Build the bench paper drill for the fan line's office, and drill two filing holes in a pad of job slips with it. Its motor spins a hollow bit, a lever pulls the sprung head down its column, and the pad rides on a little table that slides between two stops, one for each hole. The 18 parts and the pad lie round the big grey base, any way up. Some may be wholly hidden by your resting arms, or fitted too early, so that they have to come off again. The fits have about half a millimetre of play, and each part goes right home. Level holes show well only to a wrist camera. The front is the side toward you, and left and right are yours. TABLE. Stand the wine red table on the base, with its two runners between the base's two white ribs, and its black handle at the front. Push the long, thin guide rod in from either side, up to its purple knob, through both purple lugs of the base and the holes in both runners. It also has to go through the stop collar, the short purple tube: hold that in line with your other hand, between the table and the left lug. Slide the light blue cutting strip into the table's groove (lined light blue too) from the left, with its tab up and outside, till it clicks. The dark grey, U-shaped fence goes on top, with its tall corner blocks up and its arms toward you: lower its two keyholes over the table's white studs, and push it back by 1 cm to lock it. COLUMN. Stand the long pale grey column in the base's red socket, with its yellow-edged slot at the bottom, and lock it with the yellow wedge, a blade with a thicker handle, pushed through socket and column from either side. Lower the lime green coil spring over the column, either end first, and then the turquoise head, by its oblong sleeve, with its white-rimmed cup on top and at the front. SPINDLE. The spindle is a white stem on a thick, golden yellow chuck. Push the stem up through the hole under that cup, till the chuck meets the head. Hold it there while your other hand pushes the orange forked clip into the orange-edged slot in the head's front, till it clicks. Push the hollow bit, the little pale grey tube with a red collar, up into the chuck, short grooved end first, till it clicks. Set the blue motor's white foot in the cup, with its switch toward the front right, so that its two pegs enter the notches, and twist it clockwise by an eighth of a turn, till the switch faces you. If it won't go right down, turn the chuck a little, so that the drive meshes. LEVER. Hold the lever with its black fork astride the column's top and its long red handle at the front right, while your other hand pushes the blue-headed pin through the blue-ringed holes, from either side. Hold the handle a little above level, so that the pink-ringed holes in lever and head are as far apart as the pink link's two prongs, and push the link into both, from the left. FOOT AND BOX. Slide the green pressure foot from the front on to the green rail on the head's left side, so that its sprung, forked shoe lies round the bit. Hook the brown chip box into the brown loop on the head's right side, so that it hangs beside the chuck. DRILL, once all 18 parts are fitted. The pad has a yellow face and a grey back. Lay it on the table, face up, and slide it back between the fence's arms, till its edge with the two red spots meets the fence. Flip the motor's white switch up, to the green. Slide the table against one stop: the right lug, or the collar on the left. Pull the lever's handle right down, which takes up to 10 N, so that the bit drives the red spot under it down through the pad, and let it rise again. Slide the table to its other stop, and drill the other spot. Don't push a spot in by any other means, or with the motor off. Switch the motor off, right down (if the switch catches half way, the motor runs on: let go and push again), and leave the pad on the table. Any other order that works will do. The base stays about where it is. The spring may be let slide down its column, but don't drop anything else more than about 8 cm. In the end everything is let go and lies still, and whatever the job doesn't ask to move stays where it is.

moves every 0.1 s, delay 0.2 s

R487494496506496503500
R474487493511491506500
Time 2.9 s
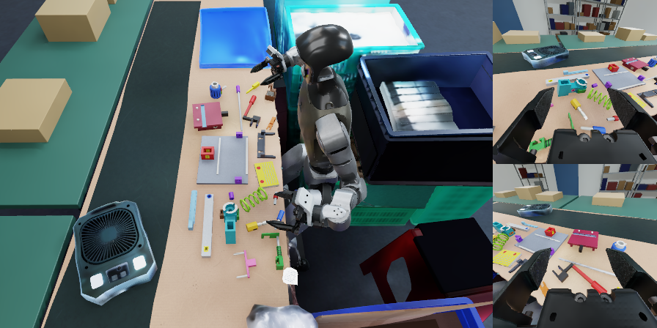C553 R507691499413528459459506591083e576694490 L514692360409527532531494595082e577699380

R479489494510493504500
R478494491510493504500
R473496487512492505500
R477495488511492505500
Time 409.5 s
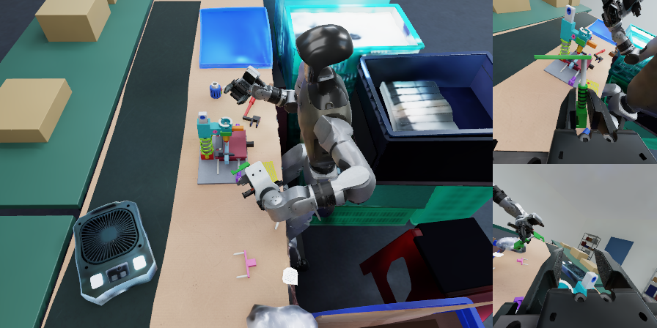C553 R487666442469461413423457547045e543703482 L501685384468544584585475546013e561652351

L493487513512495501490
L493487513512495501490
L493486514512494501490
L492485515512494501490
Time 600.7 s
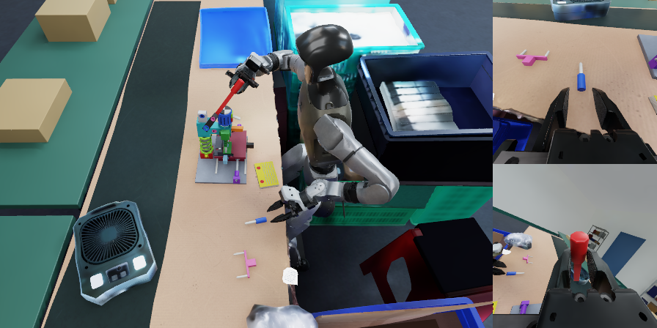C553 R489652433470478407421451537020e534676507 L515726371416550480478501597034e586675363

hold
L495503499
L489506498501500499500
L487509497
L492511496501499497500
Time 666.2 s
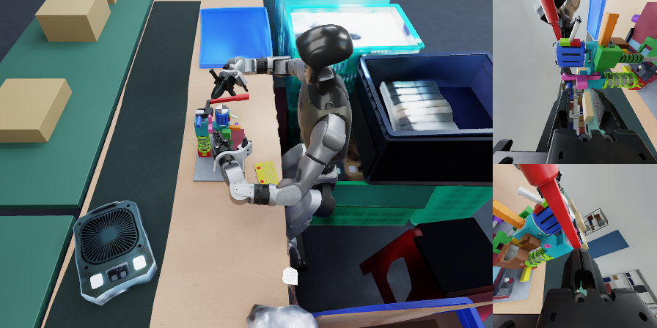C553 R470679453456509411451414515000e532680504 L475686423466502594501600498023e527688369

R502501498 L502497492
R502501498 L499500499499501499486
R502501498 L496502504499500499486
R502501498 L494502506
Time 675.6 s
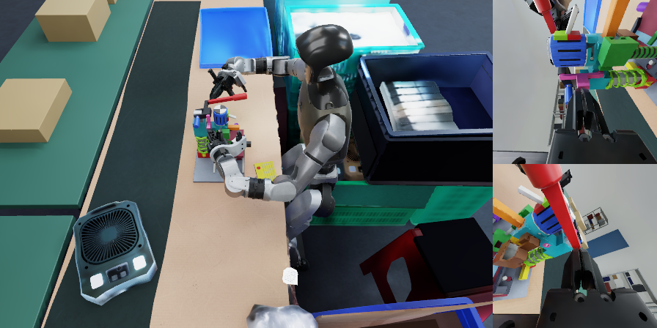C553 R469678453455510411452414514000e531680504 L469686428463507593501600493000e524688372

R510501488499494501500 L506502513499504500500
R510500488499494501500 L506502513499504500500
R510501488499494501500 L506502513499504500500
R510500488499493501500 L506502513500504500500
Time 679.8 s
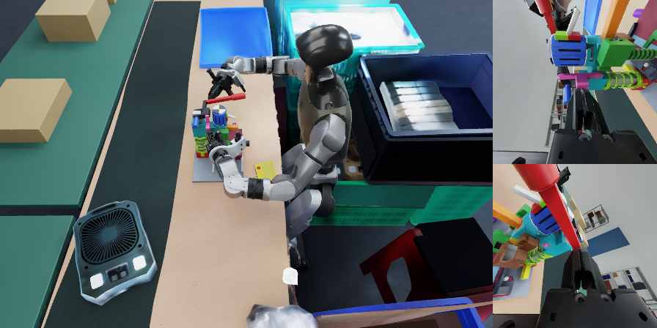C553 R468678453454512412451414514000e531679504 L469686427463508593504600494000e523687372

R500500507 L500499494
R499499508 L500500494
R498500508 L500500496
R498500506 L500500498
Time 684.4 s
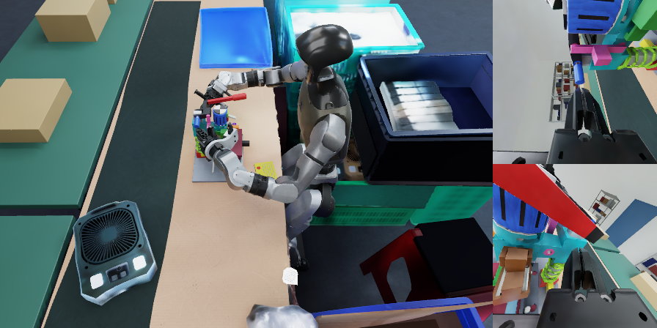C553 R459690446457511410419451533000e523685495 L460680423443510581506599492000e525689372

R501500497
R500499498
hold
hold
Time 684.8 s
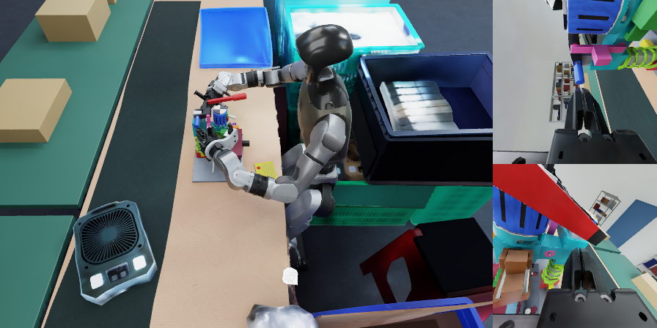C553 R459690445458511410419451532000e523685494 L460680423443510581506599492000e525689372

hold
hold
R501501498 L500500503
R502501496 L501500505501501501500
R502500495 L502501506
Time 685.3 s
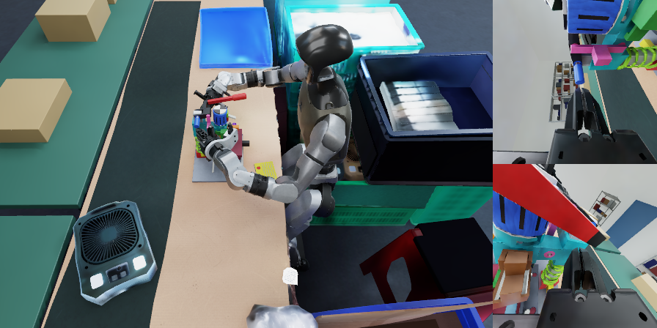C553 R459689445458511410419451532000e523685494 L460680424443510581506600492000e525689372

R502501495500499500500 L502501506
R502502495 L502501507
R502502495 L502500507
R503502494 L503501507
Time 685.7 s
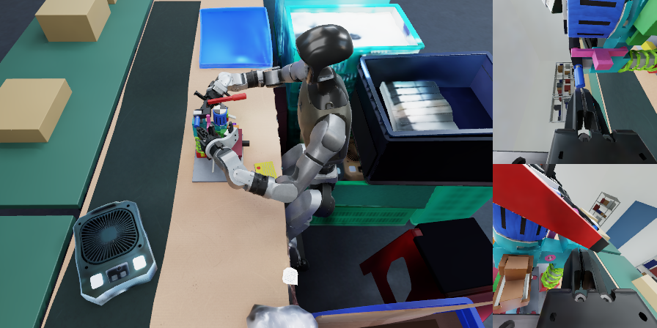C553 R460689443458510410419451532000e523685494 L460680425443508582505600493000e525689373

R504502493500498500500 L503501507499502500500
R504502492 L503501507
R505502491500497501500 L503501507
R505502490500497501500 L503501509
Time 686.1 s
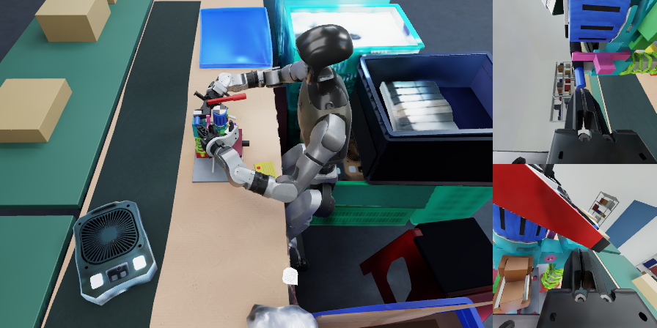C553 R460689443458509410419451533000e523685494 L460680426442508581505600493000e525690373

R506501488500496501500 L504501510500503501500
R507501487500496501500 L506501512500504501500
R507501487500496501500 L507501512500504501500
R507501487501496501500 L506501511500504500500
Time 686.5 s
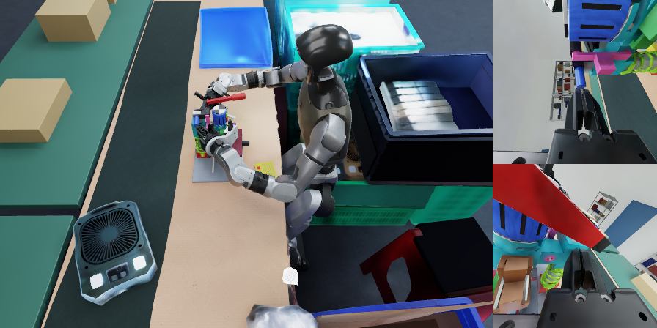C553 R459689443456509410420451534000e523685494 L460680426441508581505600493000e525690374

R507501488501495501500 L506501510499504500500
R508501488501495501500 L506501510500504500500
R507501489500495500500 L506500510500504501500
R507501489500495500500 L506500510500504501500
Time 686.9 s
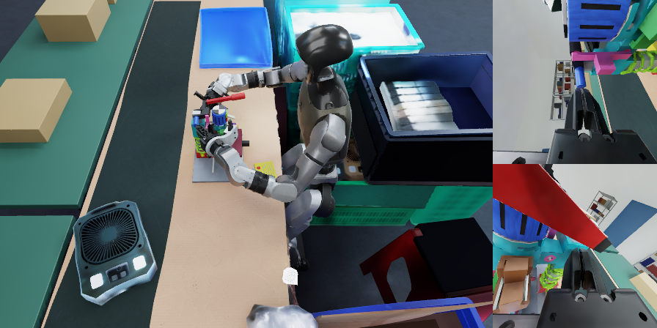C553 R459689443456509411420450535000e523685494 L460680426441509580505600493000e525690374

R507501489500495500500 L506501510500504501500
R508501488501495501500 L506500510500504500500
R508501488501495501500 L507501510500504500500
R508501488501495501500 L507501510500504500500
R507501489500495501500 L507500510500504500500
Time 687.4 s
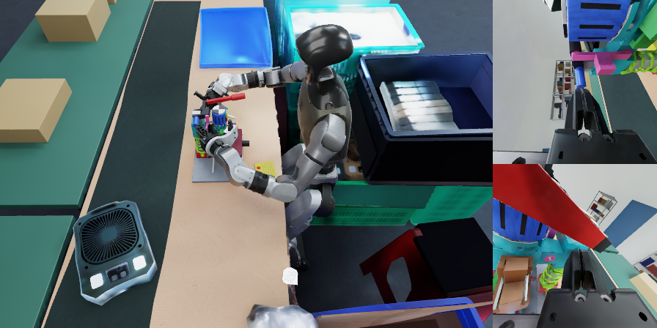C553 R459689443456509411420450535000e523685494 L459680426441509580505600493000e525690374

R508501489500495500500 L507501510500505500500
R508501489500495500500 L507501510500505500500
R508501488500495500500 L507501510500505500500
R508501488501495501500 L506500510500504500500
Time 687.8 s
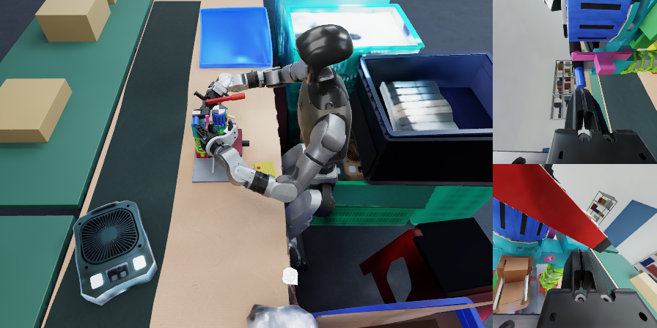C553 R459689443456509411420450535000e523685494 L459680426441509580505600493000e525690374

R508501488501495501500 L506500510500504500500
R508501488501495501500 L507500510500505500500
R508501489500495501500 L507500510500505500500
R508501488500495501500 L507500510500505500500
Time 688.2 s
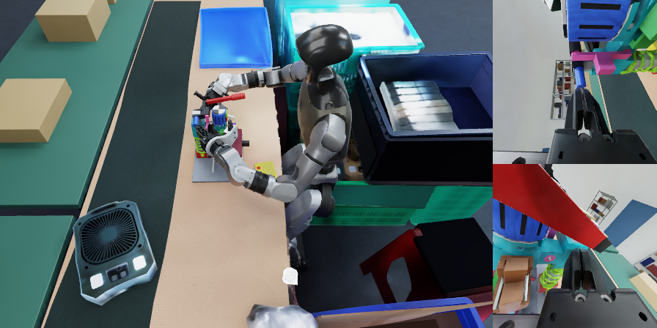C553 R459689443456509411420450535000e523685494 L459680426440509580505600493000e525690374

R508501488500495501500 L507500510500505500500
R508501489500495501500 L507500510500504501500
R508501488500495500500 L507500510500504501500
R508501488500495500500 L507500510500504501500
R508501488500495500500 L507501510499505500500
R508501489500495501500 L507501510499505500500
R508501488500495501500 L507501510500505500500
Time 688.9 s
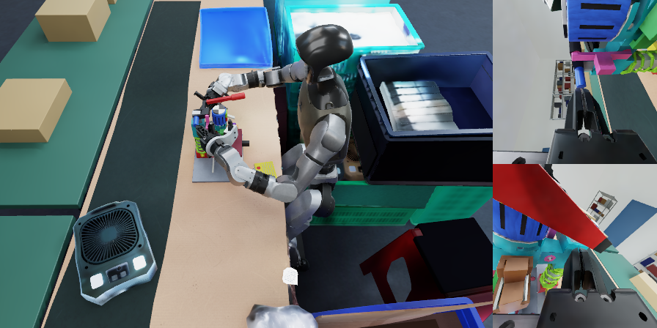C553 R459689443455509411420450535000e523685495 L459680426440509580505600493000e525690374

R508501488500495501500 L507500510500505500500
R508501489500495501500 L506500510500505500500
R508501489500495501500 L507500510500505500500
R508501488500495500500 L507500510500505501500
R508501488500495500500 L507500510500504501500
R508501488500495501500 L507500510500504500500
R508501488500495501500 L507500510500504500500
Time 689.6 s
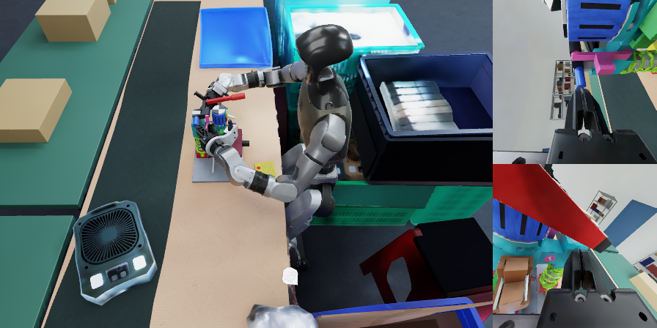C553 R459689443455509411420450535000e524685495 L459680426441509580505600493000e525690374

R508501489500495501500 L507501510500505500500
R508501488500495501500 L507501510500505501500
R508501488500495501500 L507501510500505501500
R508501488500495500500 L507500510500505500500
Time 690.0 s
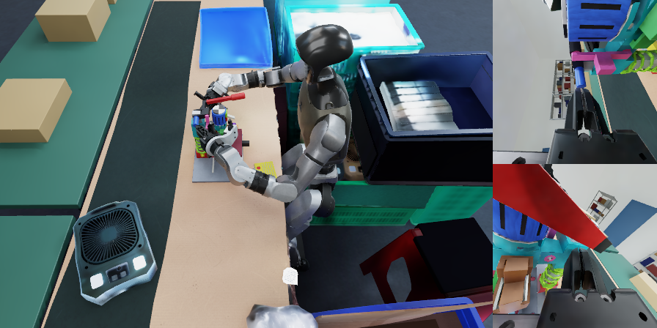C553 R459689443455509411420450535000e524685495 L459680426440509580505600493000e525690374

R508501488500495500500 L506500510500504500500
R507501491500495500500 L506501507500504500500
R506501493501495500500 L505500505500504500500
R506502495501496500500 L505501504500504500500
R505502496501496500500 L504501504500504500500
R505502496500497500500 L504501502499503500500
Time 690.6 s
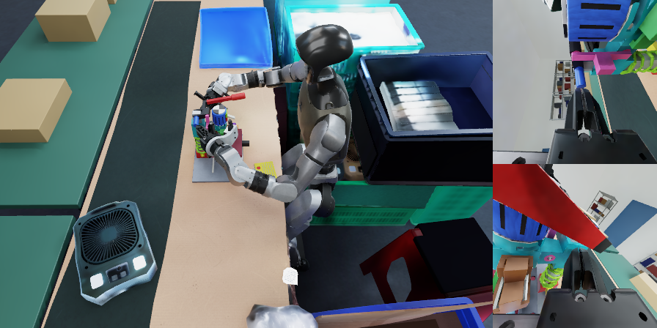C553 R459689443456510411420450534000e523685494 L460680426441508580505600494000e525690374

R504502497 L503501501
R503502499 L502501499
R502502500 L501500498
R501501502500500499500 L499500496500500499500
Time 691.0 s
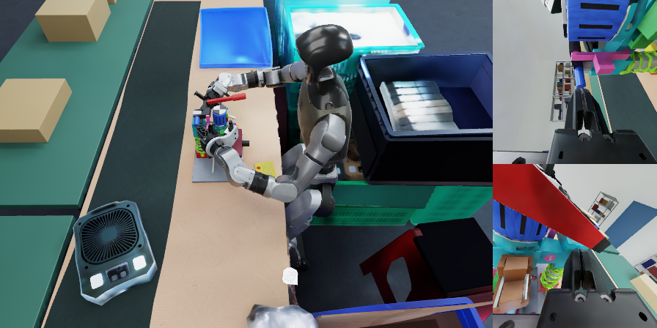C553 R460689443458510410420450532000e523685494 L460680426443509581505600492000e525690373

R500500504 L498499495
R500499505 L498499494
R499499506 L498499494
R498499507 L498497495
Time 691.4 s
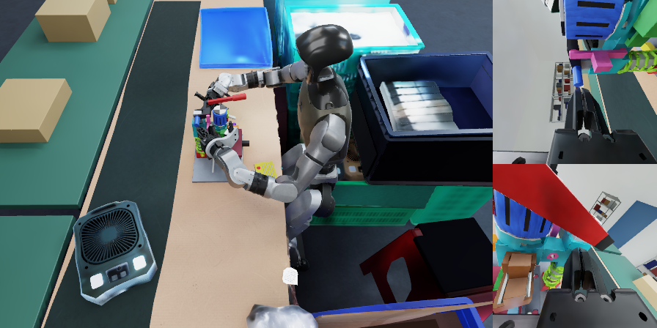C553 R460690443459510409419450531000e523685494 L460681425443510581506599492000e525689373

R498499506 L499496496
R498499504 L500497498
R498498503 L500497499
R499498503 L500497499
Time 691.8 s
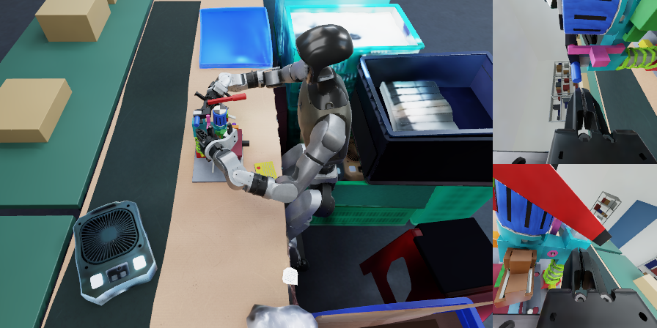C553 R460690444459511409419451531000e523685494 L460681424443510581506599491000e525689372

R499497502 L500497499
R499498502 L500498499
hold
hold
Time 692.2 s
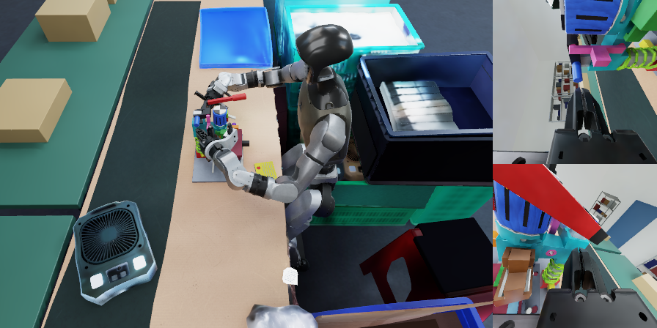C553 R460690445459510410419451532000e523685494 L460681424443510581506600492000e525689372

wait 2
R505500503 L504500496
R510500506502500500500 L509501493
R514500507502499501500 L513502491
R514499506 L514502491
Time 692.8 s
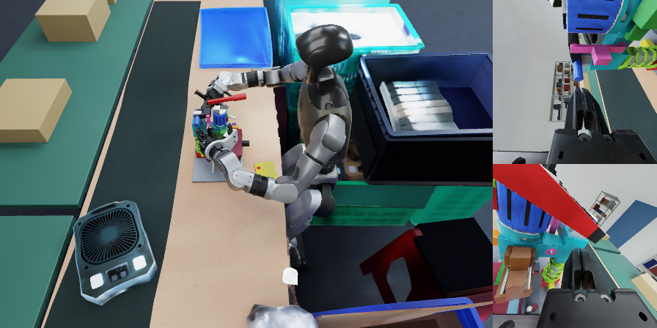C553 R461690447458511410419450531000e525685496 L461681422442510581506600493000e526689371

R514499507501499501500 L514501491
R514499507502498501500 L514501491
R512499505 L512501493499501500500
R512500505502498501500 L513503496
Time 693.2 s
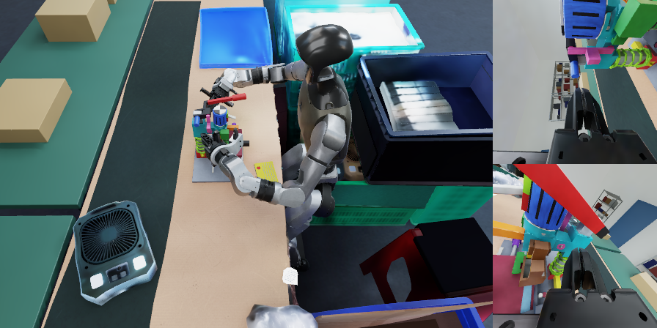C553 R466690450459513410419449529000e529684499 L465681418442510581506600493000e531690368

R513501506503498502500 L515506498
R514501507504497502500 L516508499500501499500
R515501506504497502500 L515508500
R515501507504497502500 L515507500499502500500
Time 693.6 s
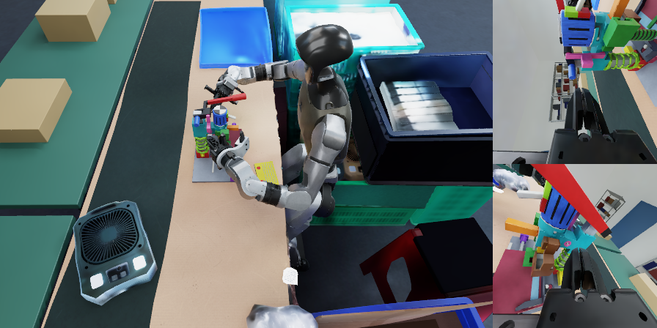C553 R470690452461516409420446525000e532683502 L470683417443511582506599492000e535691366

R515501507504497502500 L516508500
R514501507504497502500 L516508499
R511501505503498501500 L513507500
R510502504503498501500 L511508503499501500500
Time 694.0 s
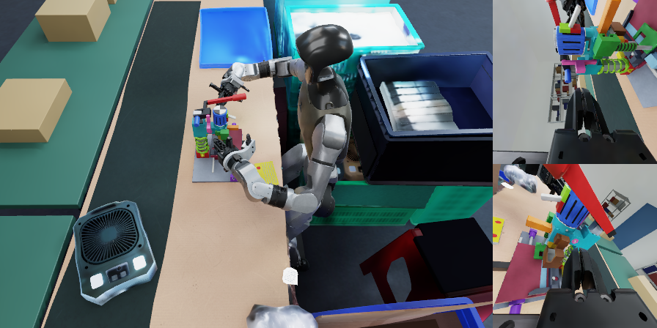C553 R475691455464520409420443519000e535681505 L475686417444511582507599492000e539693365

R509502503503498501500 L511510507
R510503504504498501500 L512511509
R510503504505497502500 L512511510
R510504504505497502500 L511511510
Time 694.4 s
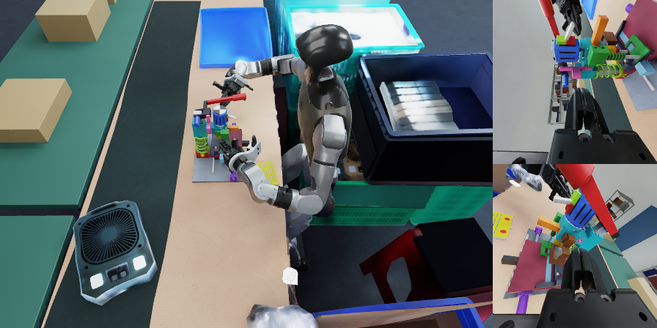C553 R477691456466523409421441515000e537680506 L478687418446510583507599492000e542694365

R510505504506497502500 L511512510
R511506504506498501500 L511512511
R509505504505498501500 L511512510
R508505503505498502514 L509510512
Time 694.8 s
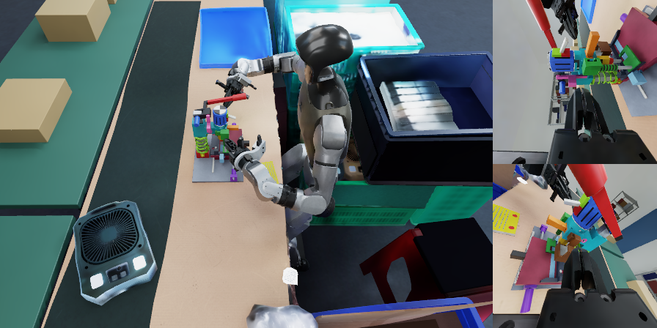C553 R481691457469527409422439509000e539678508 L483690422446510583506599492000e546697368

R508505503506497502506 L508510514
R509506503507497502500 L507510516500499500500
R509506503506497501500 L507511516
R508506503506498501500 L507510517499498500500
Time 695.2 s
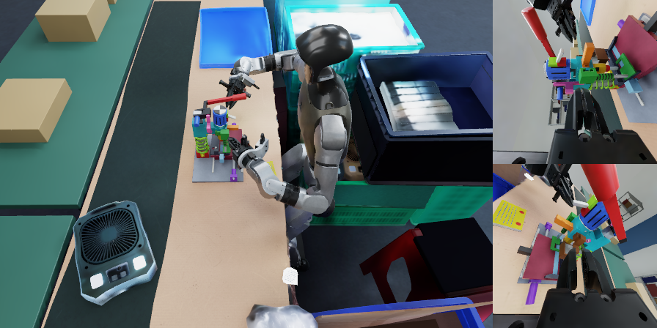C553 R484692458471531410423436503003e540676509 L485692426445509583506600492000e548699370

R508506503506498501500 L508510517
R508506503506497502500 L508510517499498500500
R506505502505498501500 L507509514
R510507503508497502505 L505507509
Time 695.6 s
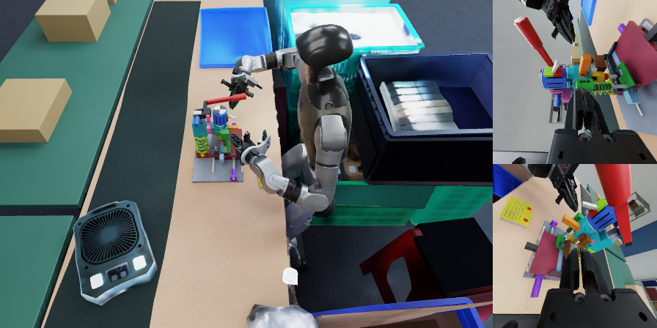C553 R486693458473536410425435497003e541675510 L486694431443509582505600493000e550702374

R514510503512495503505 L504505505
R515509503513494504505 L504504503
R515509501513493505505e506496502 L504504503
R515510501514492506500e506496502 L504504503
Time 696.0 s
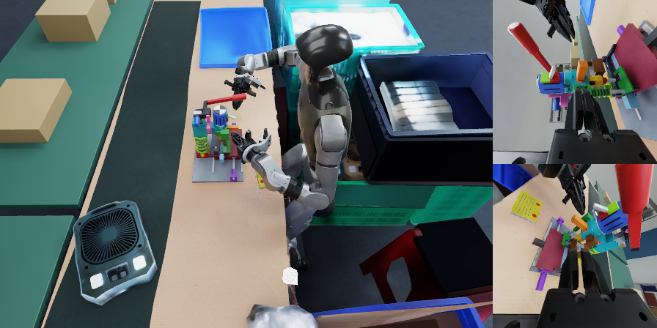C553 R490694459477545413428433485005e543673511 L487695432442509581504600492000e551703375

R512510501512494505500 L504504503
R512511501514493505505 L503503503
R514512500515493505500 L502501502
R511510500513494504500
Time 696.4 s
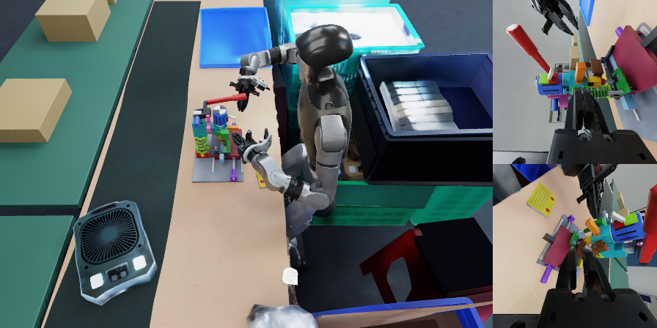C553 R495696458481555419434431469010e544670512 L487696433443509581505600492000e552703376

R511511500513494504500
R511511499515493505500
R508510500512495504500
R508511499513494504507
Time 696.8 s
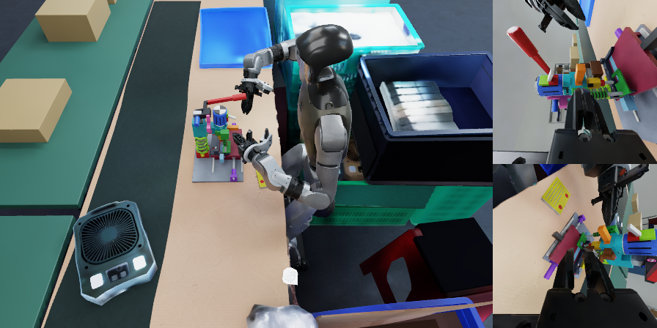C553 R499699457485567427443434451012e544667512 L488696433443509582505600492000e552703376

R509512498515493505507
R512515497519491506507
R512517497520491506500
R510517497520491506506
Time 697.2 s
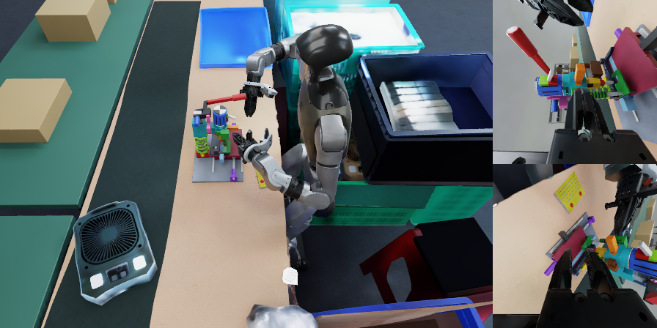C553 R502701456486577437453439436020e543666512 L488696433443510581505600492000e552703376

R510518497520492506505
R509519496519492506506
R509519496519491505500
R507519496520491505506
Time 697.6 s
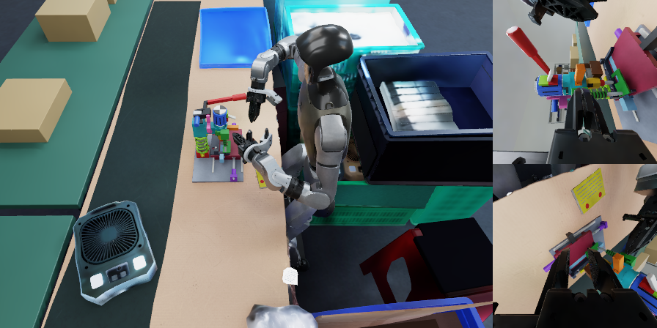C553 R505705453485588454468452418027e538667510 L488696433443510581505600492000e552703376

R506519496520492505505
R504519496519492505500
R502518497518493505500
R501515499514495504500e480501487
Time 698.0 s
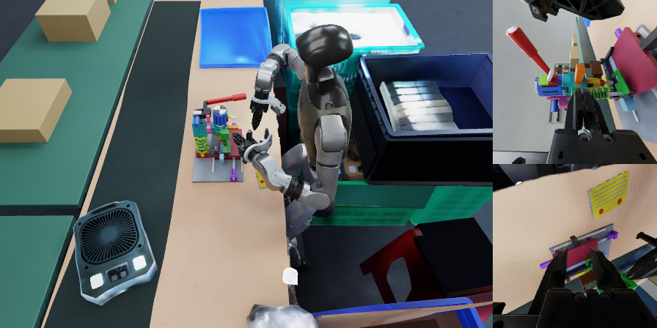C553 R507709450483595472483469406033e530671506 L488696433443510581505600492000e552703376

R500514499512496504500e483496489
R499514500511497503500
R500514496509496502500
R497512498509497502500
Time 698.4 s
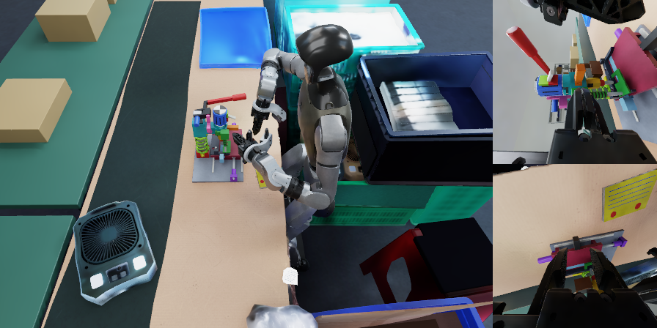C553 R506713449479597485492483402033e522673501 L488696433443510581505600492000e552703376

R494510499507498502500e488494491
R493508500505499502500e489489494
R495508501504500501500
R498509500
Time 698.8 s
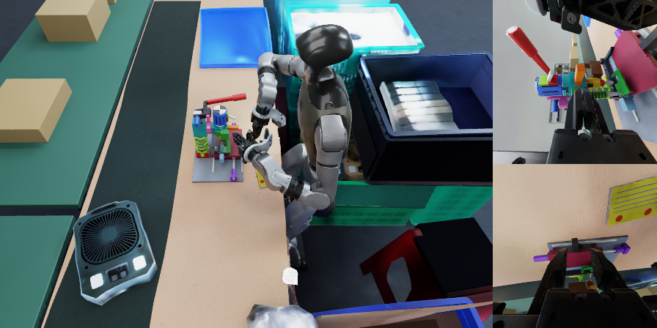C553 R504715448476597492497491400033e518673497 L488696433443510581505600492000e552703376

R496507499502499500500
R494506499502499501500e492490495
R494505498502499502500e491487494
R496507500503500500500
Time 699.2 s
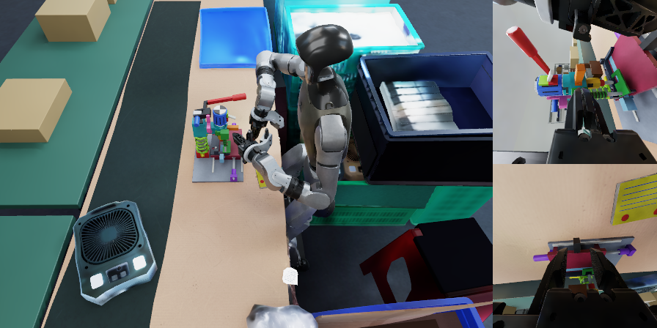C553 R503716447476597495498494400033e516670496 L488696433443510581505600492000e552703376

R499509500503500499500
R497507499
R496505499502499501500e494493494
R495505499502498501500e493490494
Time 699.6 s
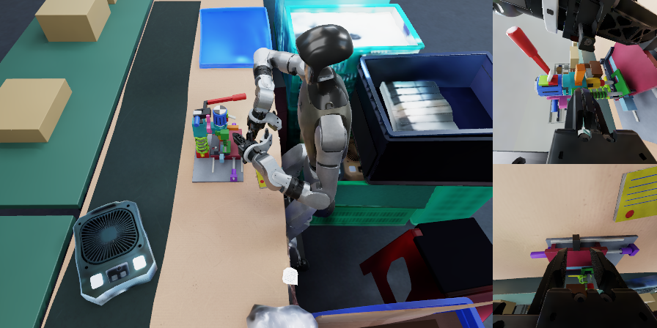C553 R501718447475597497498497400033e514667494 L488696433443510581505600492000e552703376

R496506499
R499507500502500499500
R499504499
R500503499
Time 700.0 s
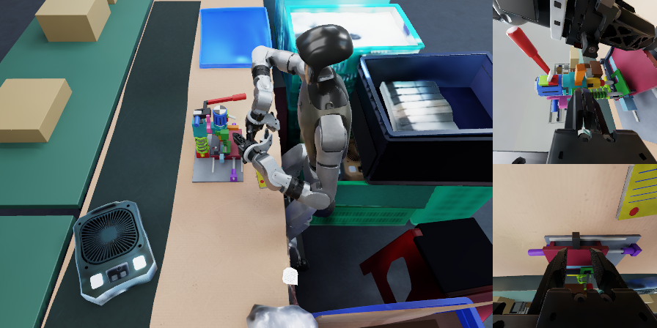C553 R499719447474596499500499400033e512665493 L488696433443510581505600492000e552703376

R500502500
R499502499
hold
hold
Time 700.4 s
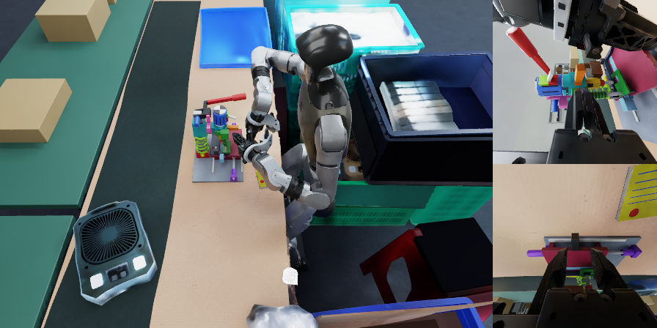C553 R500719447474597499500499400033e512665492 L488696433443510581505600492000e552703376

hold
hold
hold
hold
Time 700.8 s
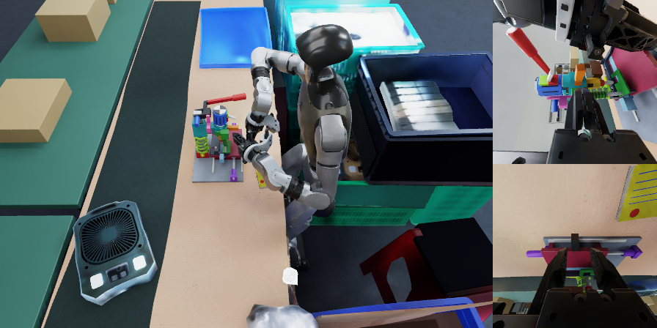C553 R500719447474597499500499400033e512665492 L488696433443510581505600492000e552703376

R497508502
R494514503
R493516504
R494513502
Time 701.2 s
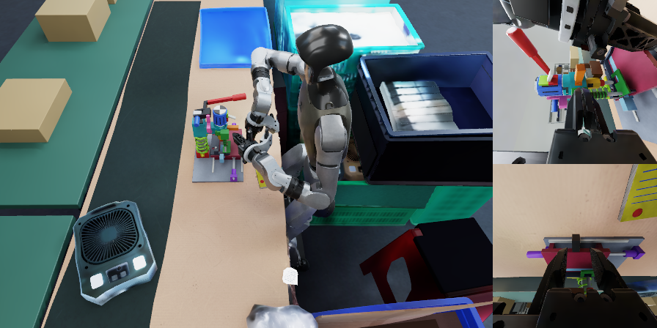C553 R499722448474597500499500400033e512666492 L488696433443510581505600492000e552703376

R496511500
R497509500
R498506500e498497498
R498505500e498496498
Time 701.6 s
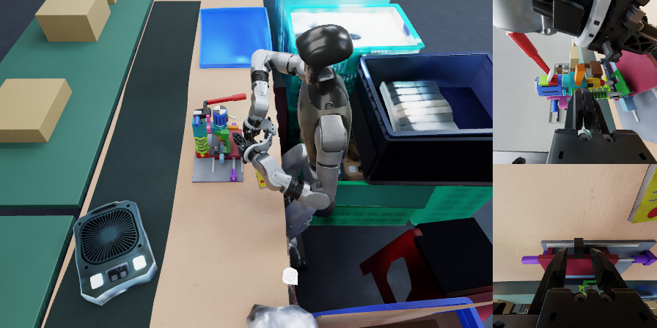C553 R497726448474597500500500400033e512668492 L488696433443510581505600492000e552703376

R498505500
R499506500
R499506499
R499506499
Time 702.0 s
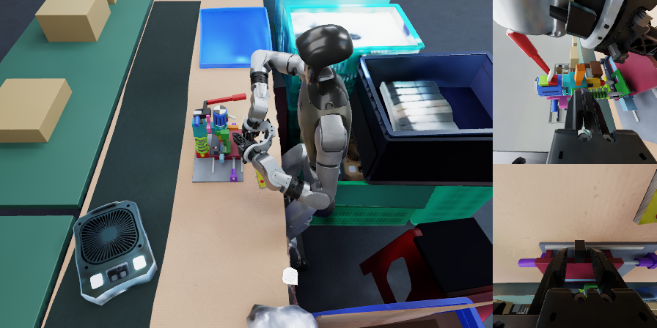C553 R496728448474596500500500400033e512668491 L488696433443510581505600492000e552703376

R499503499
hold
hold
hold
